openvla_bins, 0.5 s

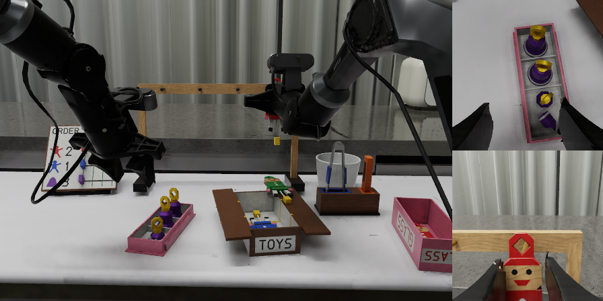R 106 -118 864, -10 -32 94, 99 -1 10, 30. L -149 41 670, 21 70 69, 92 10 -38, 50. Camera 323, 0 -97 -25

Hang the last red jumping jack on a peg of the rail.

128 127 130 128 128 129 49 128 128 128 128 128 128 128
